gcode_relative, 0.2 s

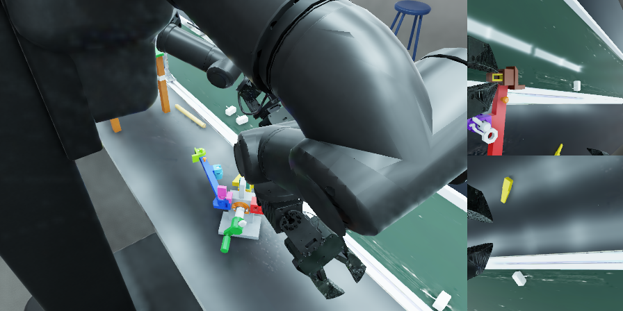R 187 -456 115, 43 -40 -81, 86 -9 51, 29. L 359 -155 97, 10 -81 -58, -99 -13 1, 14. Camera -169 -601 717, 42 62 -66, 83 -56 0

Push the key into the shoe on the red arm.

T1 G91 G1 X-22.0 Y-2.9 Z-13.7 A-10.2 B4.4 C12.1 S30.0
T2 G91 G1 X0.0 Y0.0 Z0.0 A0.0 B0.0 C0.0 S0.0
